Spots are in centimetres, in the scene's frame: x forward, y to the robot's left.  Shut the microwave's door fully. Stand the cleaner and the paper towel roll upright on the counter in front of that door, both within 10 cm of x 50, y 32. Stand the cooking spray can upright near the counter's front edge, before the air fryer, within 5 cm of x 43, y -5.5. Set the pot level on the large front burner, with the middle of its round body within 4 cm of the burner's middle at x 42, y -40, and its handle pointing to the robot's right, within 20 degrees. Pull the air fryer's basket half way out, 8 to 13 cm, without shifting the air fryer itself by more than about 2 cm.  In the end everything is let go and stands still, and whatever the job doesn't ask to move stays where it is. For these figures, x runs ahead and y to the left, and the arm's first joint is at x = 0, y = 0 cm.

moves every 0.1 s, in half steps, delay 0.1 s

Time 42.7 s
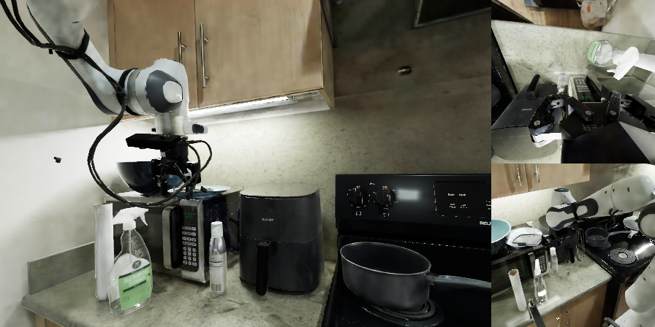C500 R453525420496598521406489533080e430431294

R603532533522430485500
R585540548521434487500
R568544559518440489500
R557542567517446491500
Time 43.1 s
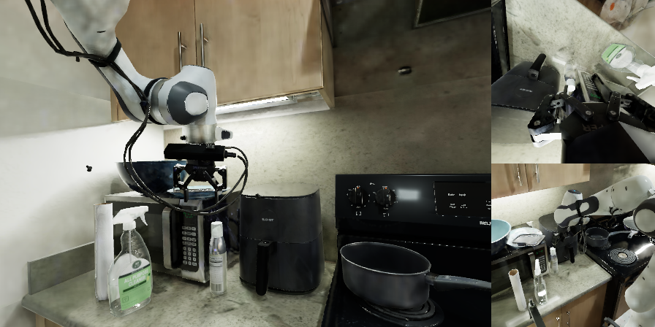C500 R468530422494595530400494499080e434432297

R546534570514454492500
R539528568513460493500
R531520559512470495500
R527516550510476494500
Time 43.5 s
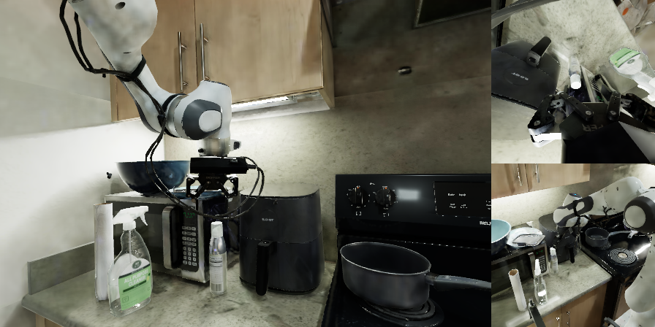C500 R473536430490594533402497478080e439434305

R522508538509484496500
R517500526506488497500
R514496520506492497500
R513494514505494498500
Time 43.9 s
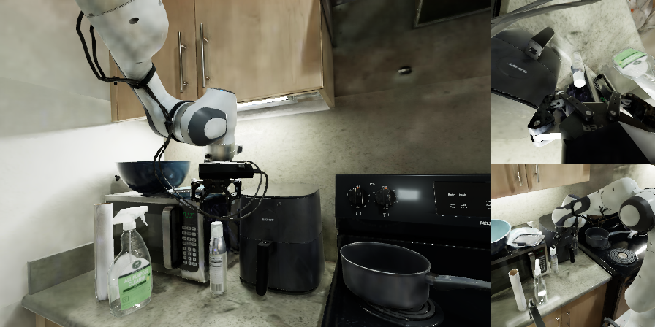C500 R475538434488593534404498472080e442435308

R512494511505496498500
R512496511504496498500
R511496509
R507498508
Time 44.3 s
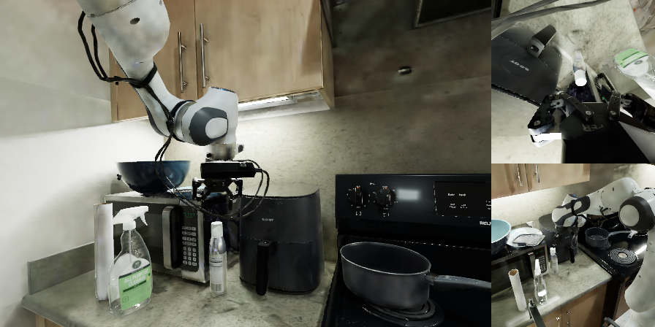C500 R476537434488593535405499470080e442436309

R503500506
hold
hold
hold
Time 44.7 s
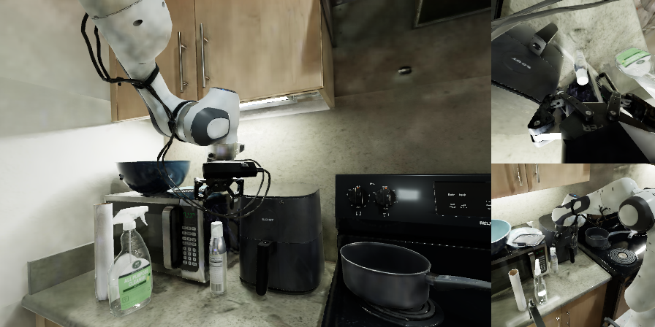C500 R476537435488593536405500469080e443436309

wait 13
R500516500
R499534502
R496566507
R494596510
R492612514
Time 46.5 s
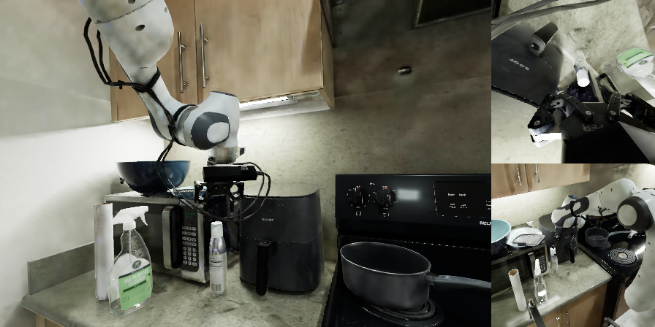C500 R477541436489593536405500470080e444437311

R492614514
R492600514
R493584512
R491562511
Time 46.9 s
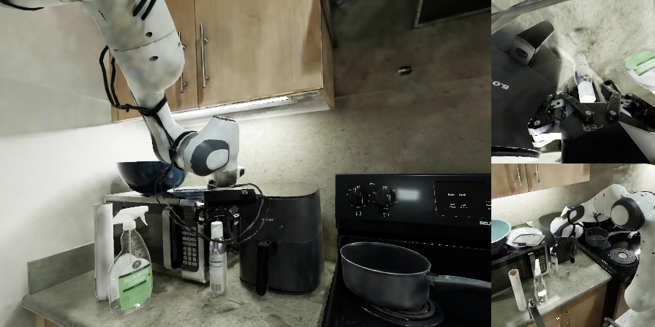C500 R476556438489593535404500470080e448441318

R492546509
R493526508
R494514506
R495506504
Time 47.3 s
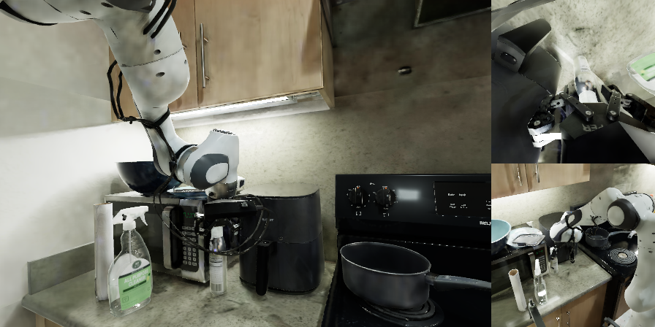C500 R476563438489593535404500470080e450443322

R495504504
R495504504
R495504504
R496504502
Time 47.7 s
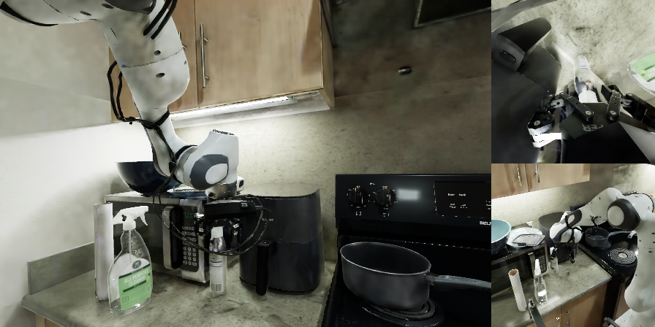C500 R475563439489593535405500470080e450443322

R499504502
hold
hold
hold
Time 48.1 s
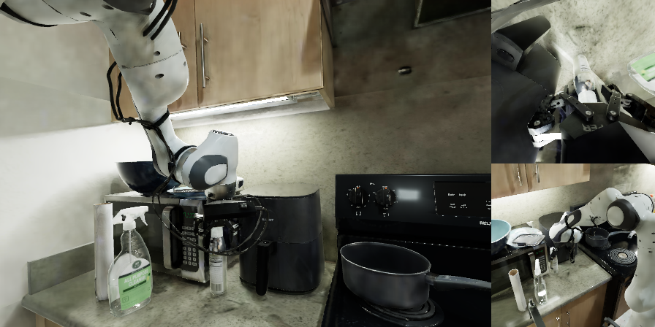C500 R475563439489593536405500469080e450443322

hold
hold
hold
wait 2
R500502500500500500460
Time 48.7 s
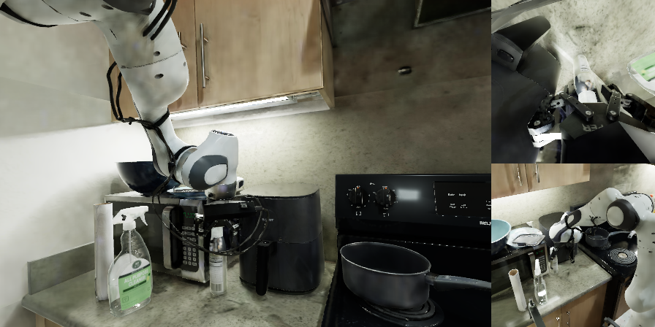C500 R475563439489593536405500470080e450443322

R500502500500500500460
R500502500500500500460
R500502500500500500460
R500502500500500500460
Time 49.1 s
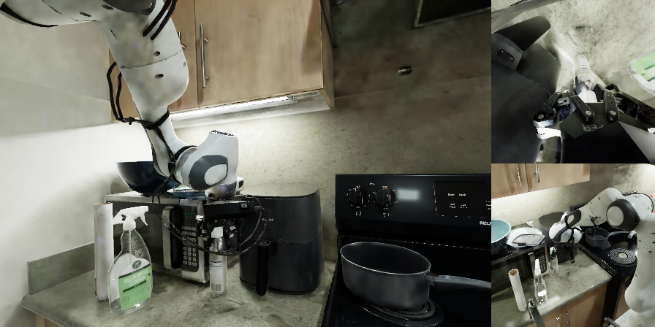C500 R475563439489593536405500470053e450443322

R500504500500500500460
R500504500500500500460
R500504500500500500460
hold
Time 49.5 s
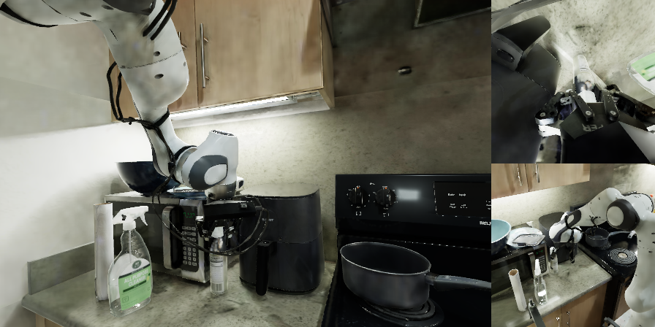C500 R475563439489593536405500470048e450443322

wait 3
R500474500
R500444500
R500444500
R499446497
R498452492
R497460489
R497464489
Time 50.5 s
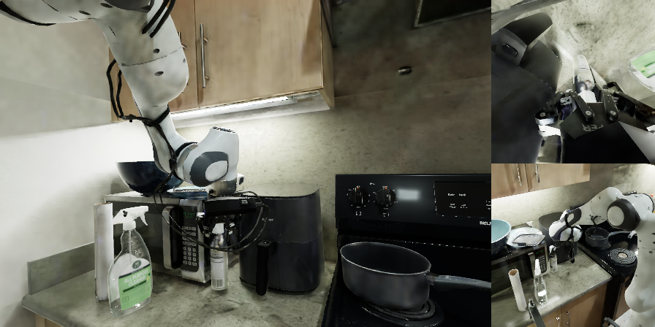C500 R476560440489592536405500469048e449443321

R497464489
R497466489
R498474492
R499488493
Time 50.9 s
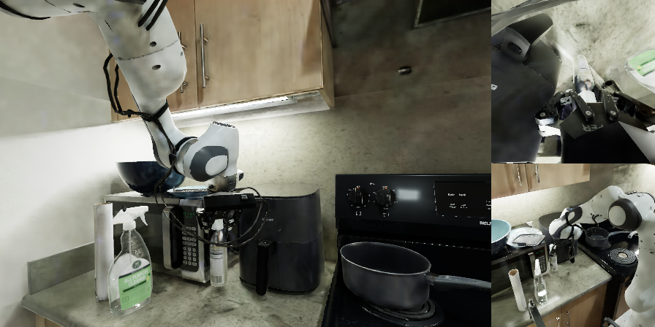C500 R475556440488592536405500469048e448442320

R499502493
R501510494
R501512494
R503508499
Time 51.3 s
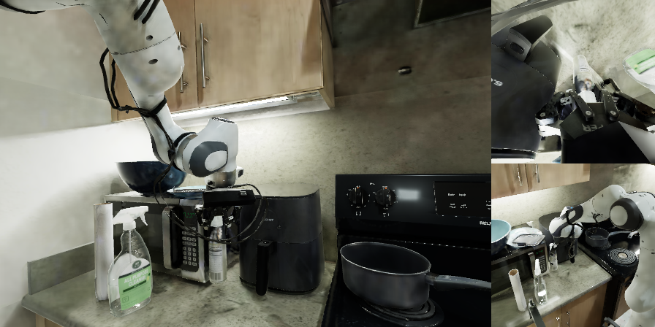C500 R475555439488593536405499469048e448441319

R503504502
R502502504
R503500506
R503500506
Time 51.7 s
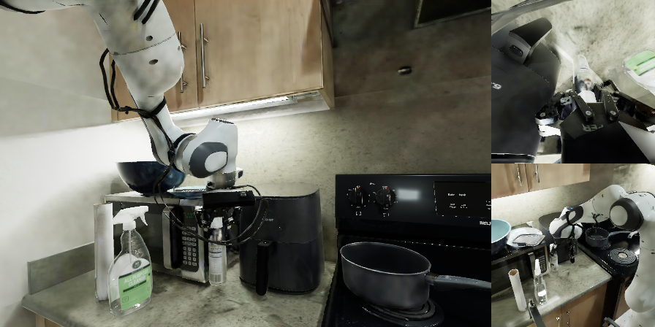C500 R475556438488593535405500469048e448441319

R503500506
R502500505
R502502505
R501502503
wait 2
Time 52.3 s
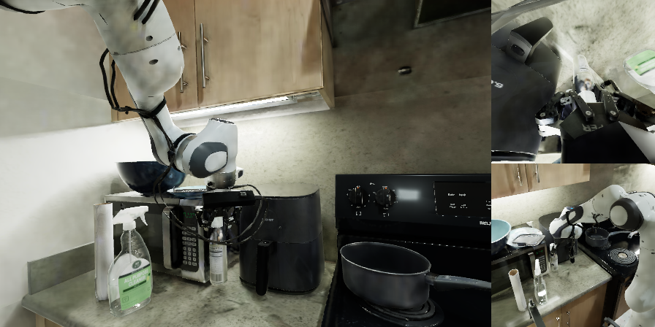C500 R475556439489593536405500470048e448441319

hold
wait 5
R502498485500502500490
R504498468500504500490
R509498431500510500490
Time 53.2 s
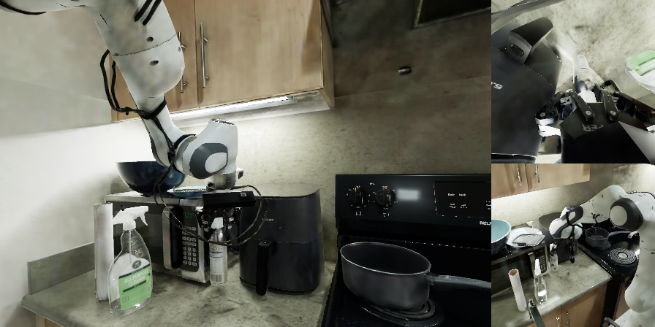C500 R475556439489593536405500470048e448441318

R514496398500516500490
R516490358501522503490
R517484328502526501490
R516480314502524501490
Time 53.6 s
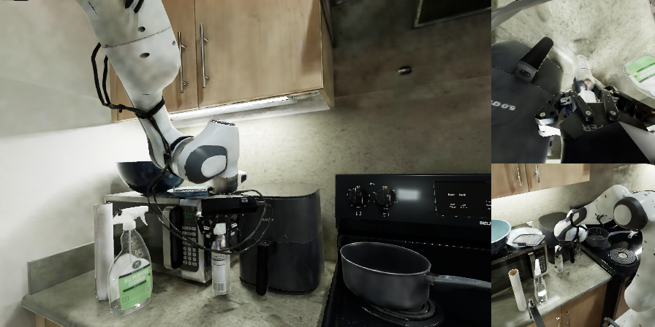C500 R479558428492593536402500478048e445438313

R514478308501524498490
R511478318501522498490
R510478329502520497490
R509480346504518498490
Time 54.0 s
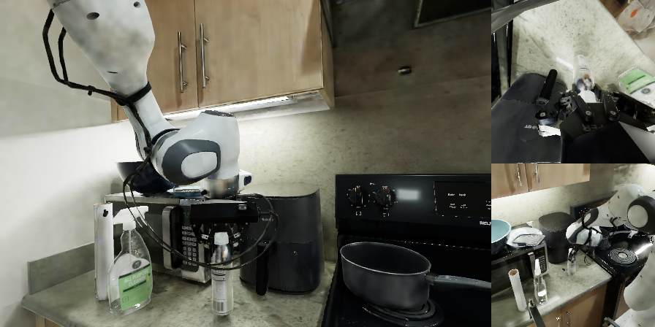C500 R482558404496593536400499491048e438432299

R508482360504516498490
R506490379505512498490
R506498396505510498490
R504510420505508498490
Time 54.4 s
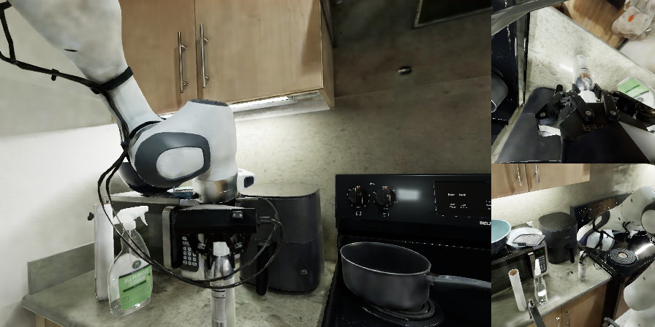C500 R484557386500593536400500501048e430430288

R502520439504506500490
R498522462
R497522477
R496516491
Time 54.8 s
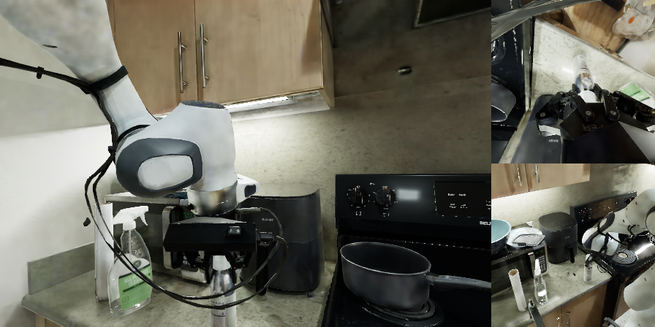C500 R485561377502593536400500505048e428430284

R498512496
R498508499
R500504500
R500502500
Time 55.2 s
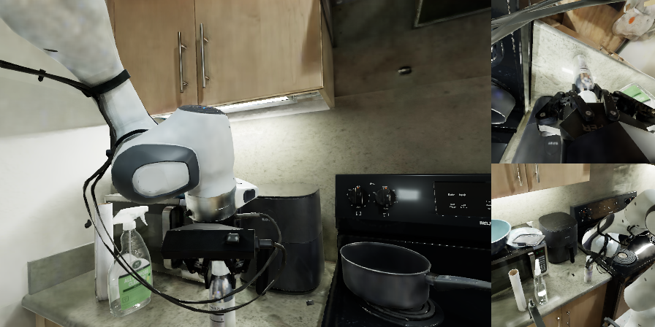C500 R485563377502593536400500505048e429430285

hold
hold
hold
hold
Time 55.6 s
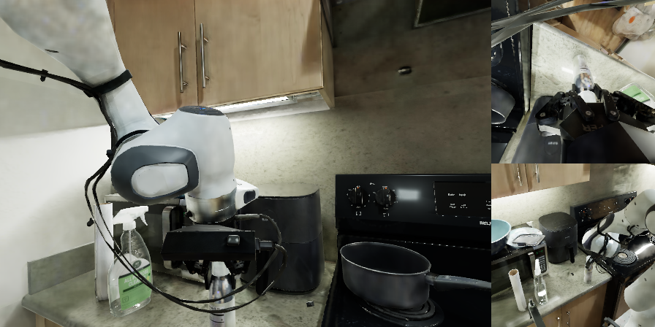C500 R485563377501593537400500505048e430430285

hold
hold
hold
R499500497500500500532
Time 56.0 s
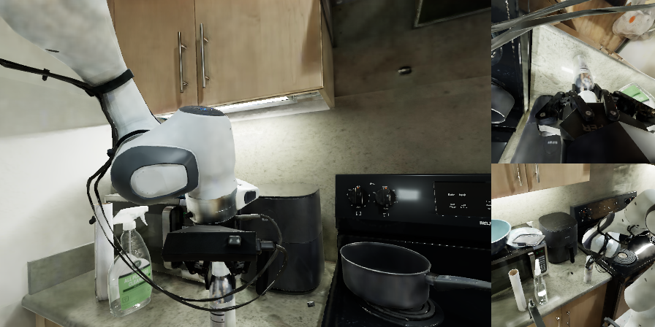C500 R485563377501593538400500504048e430430285

R499500497500500500532
R499500497500500500532
R499500497500500500524
R498500499500500500515
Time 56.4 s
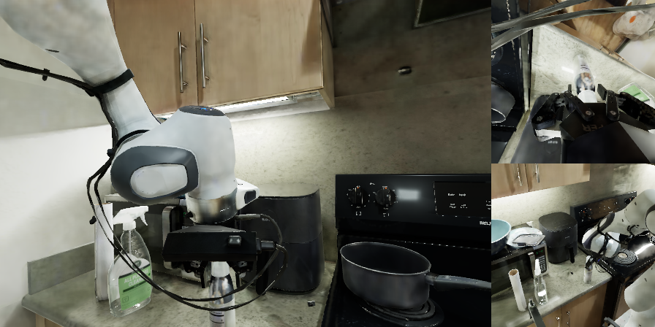C500 R485563377501593538400500504069e430430285

R498500499500500500506
R498500499
R499500497
R499500497
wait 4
R500482500
R500462500
R498426499
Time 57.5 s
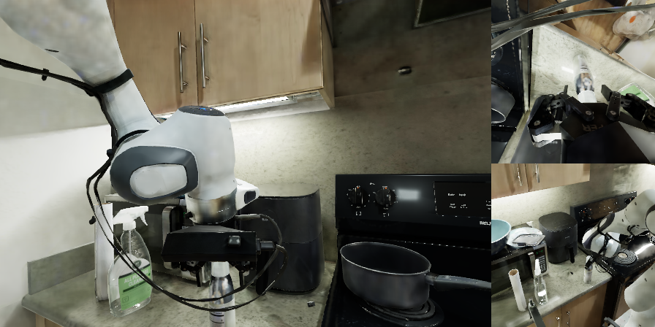C500 R485562377502592538400500504080e429430283

R498394496
R499378497
R501374498496504500500
R508402509493510501500
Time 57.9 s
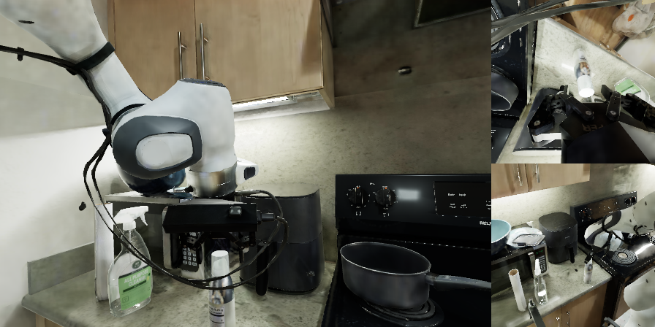C500 R485549378501592540400500502080e422431276

R516430521490514501500
R532472548486520504500
R546504572484526505500
R563530604483532506500
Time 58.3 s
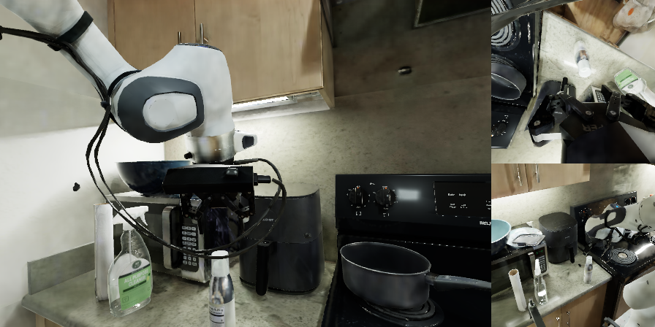C500 R486537382504592540400501507080e417432273

R577550631482538508500
R584558644482540508500
R585562649483538509500
R580558639488536509500
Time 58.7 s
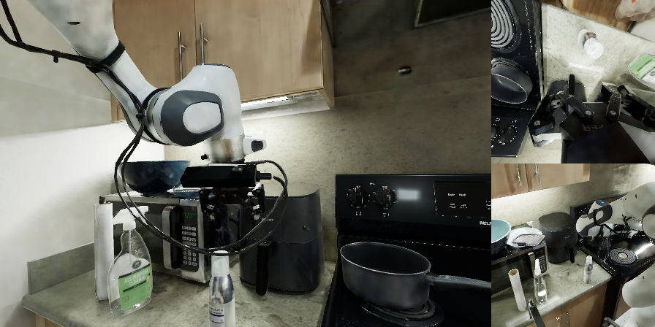C500 R494540396509594532403501523080e428431287

R576550630491534508500
R565542608492530507500
R555536593493526505500
R543528570493520505500
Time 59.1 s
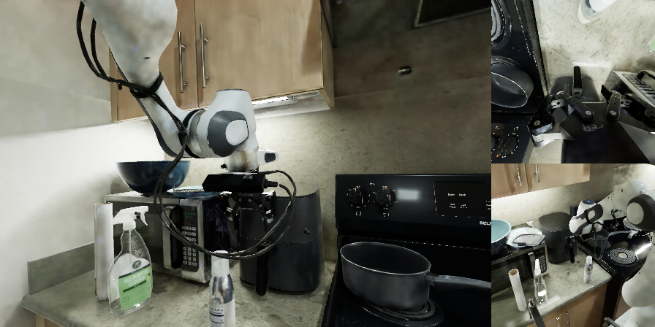C500 R503546412511595528407500536080e443434302

R531524554491516504500
R521516535492512502500
R515512522492510502500
R512510511492508502500
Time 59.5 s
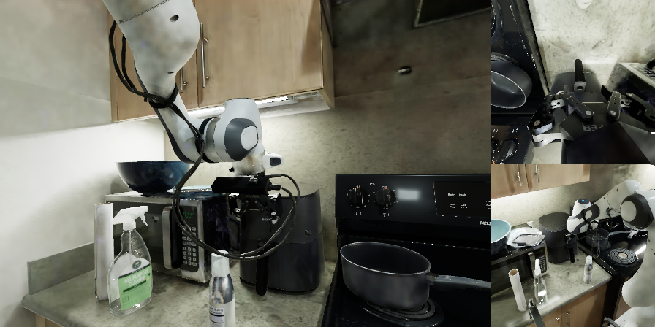C500 R506548420511596527409499541080e450437308

R510510503493506501500
R511510501493506501500
R509512500493506501500
R508510502495506502500
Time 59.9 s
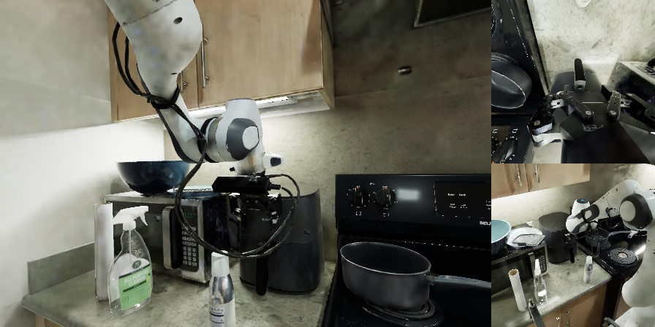C500 R507549420511596526409499542080e451437309

R507508504
R505504503
hold
hold
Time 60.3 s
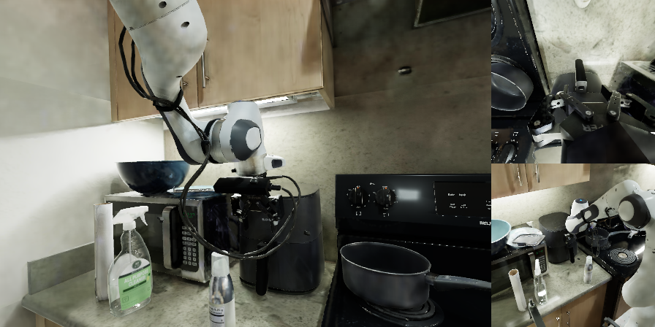C500 R508550421511597523410500544080e452438310

hold
R499498497
R499498497
R499498497
R499498497
R499498497
R499498497
R499498497
R499498497
R499498497
R499498497
R499498497
R499498497
R498498496
R498500496
R498500496
R498502496
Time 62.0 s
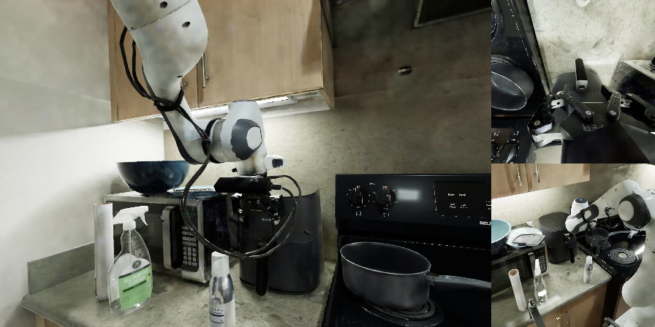C500 R508550421511597523410500544080e452438310

R498502496
hold
hold
hold
hold
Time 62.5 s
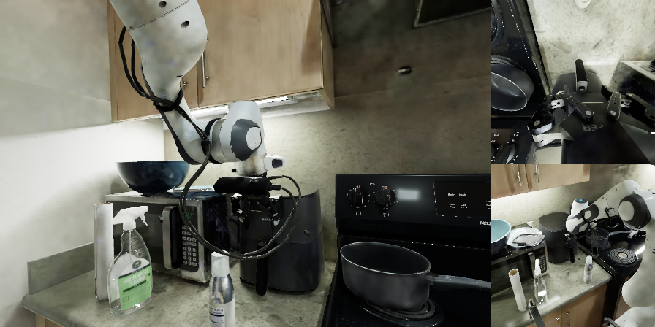C500 R508550420511597523410500544080e452438310

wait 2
R502516505
R504532509
R509558517
R514578524
R517586530
R519586531
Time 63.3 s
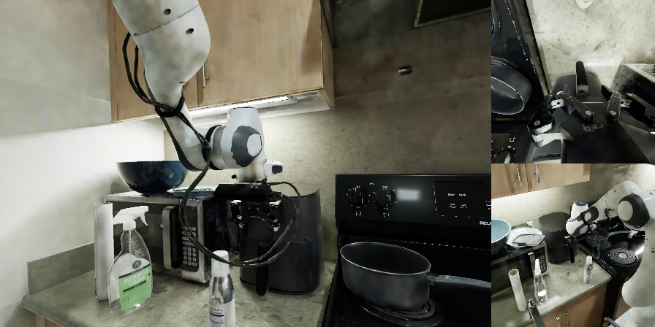C500 R508555420511597522410500543080e454440312

R518570533
R515554534
R514532533
R511520529
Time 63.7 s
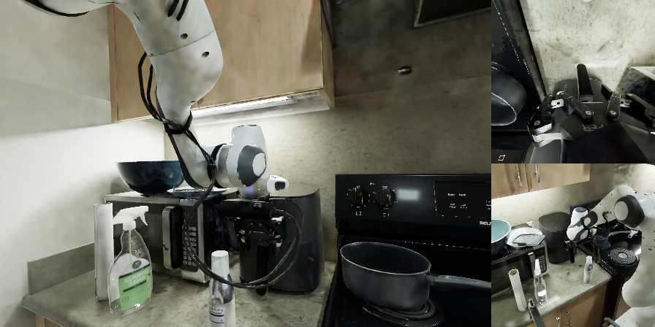C500 R509565421510597522410500543080e458443316

R510512527
R511508525
R511510525
R510510524
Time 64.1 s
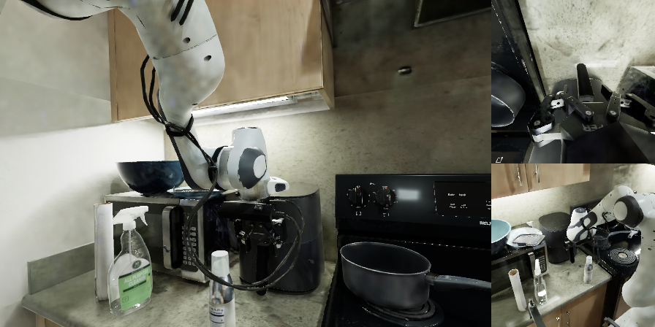C500 R509565422510597523410500543080e459444317

R507512520
R506510515
R504506509
R502502504
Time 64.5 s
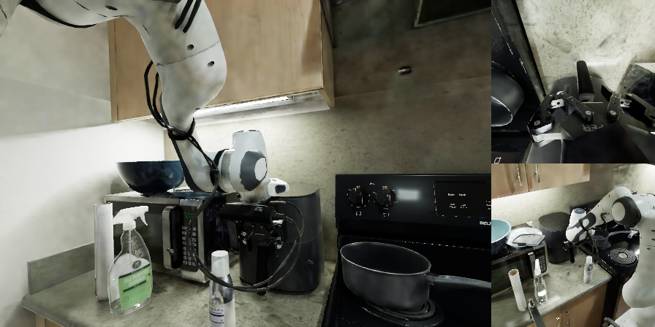C500 R510567424511597523410500544080e460445318

hold
R499496497
R499496497
R498496496
R498496496
R498496496
R498496496
R498496496
R498496496
R498496496
R498498496
R498498495
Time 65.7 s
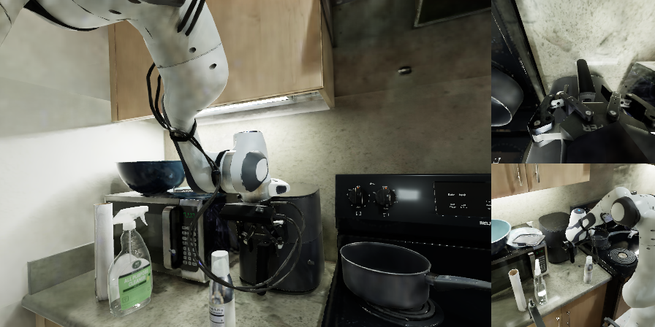C500 R511567425511596524410500544080e460445319

R498500495
R498500495
R497502494
R497502494
R498500496
hold
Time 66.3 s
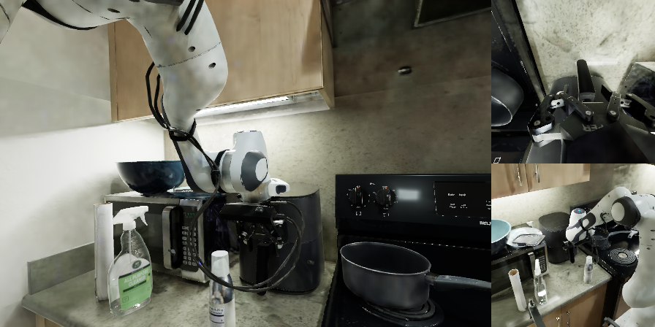C500 R510567425511597524410500544080e460445319

hold
hold
R500500500500500500460
R500502500500500500460
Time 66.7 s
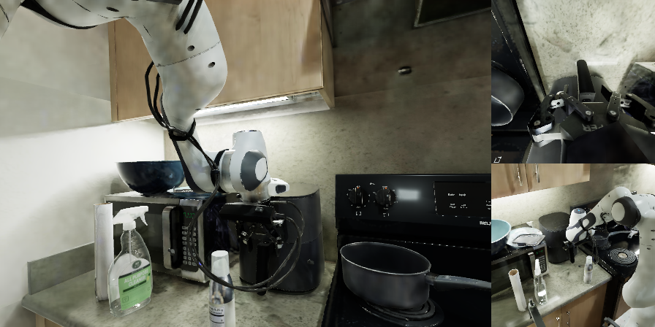C500 R510566425511597524410500544078e460445319

R500502500500500500460
R500500500500500500460
R500500500500500500460
R500500500500500500460
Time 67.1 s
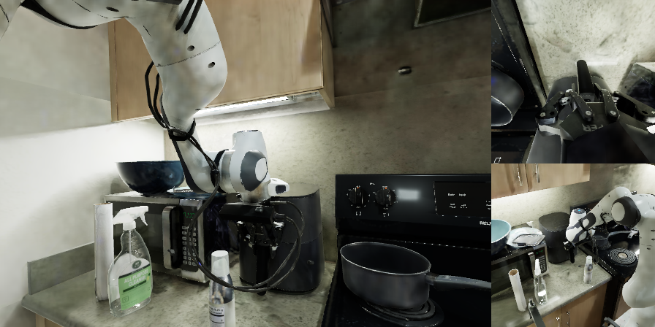C500 R510567425511597523410500544043e460445319

R502500501500500500462
R505500498500500500466
R505500498500500500466
R505500498500500500466
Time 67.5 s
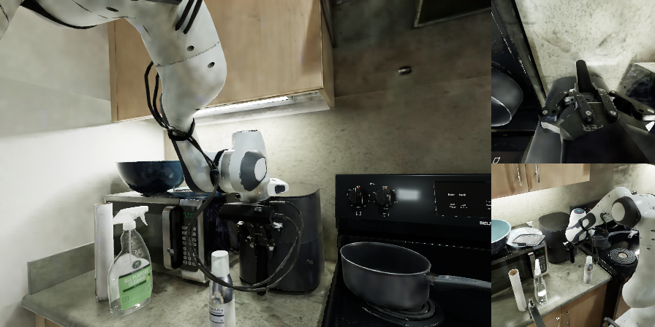C500 R510567425511597524410500544035e460445318

R505500498
R505500498
R505500498
R505500498
R500500488
R494500478
R486500460
R478500442
R467500424
R462500412
R459500406
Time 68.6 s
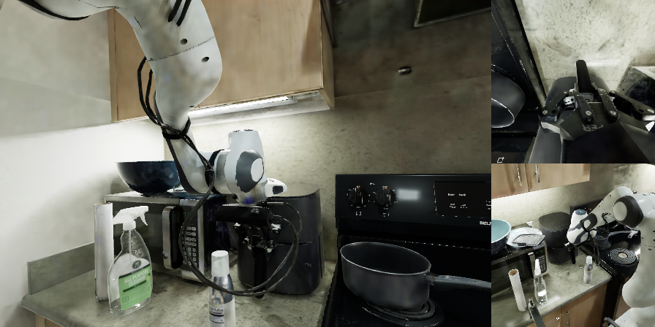C500 R507567420512596524410500544035e458443316

R457500405
R462500409
R464500418
R470500430
